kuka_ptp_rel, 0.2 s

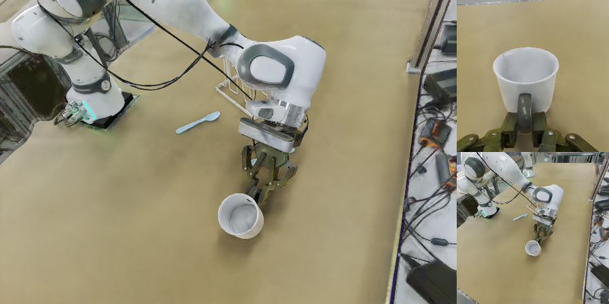R joints -14 47 12 -82 -51 110 122, 671 -208 87, -15 -60 -79, -98 18 5, 17. Camera 860 -600 750, -35 56 -75, 91 41 -12

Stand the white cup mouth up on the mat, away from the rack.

PTP_REL {A1 4.18, A2 4.88, A3 -3.02, A4 3.59, A5 -3.58, A6 -3.47, A7 3.08}
GRIP(0.0)
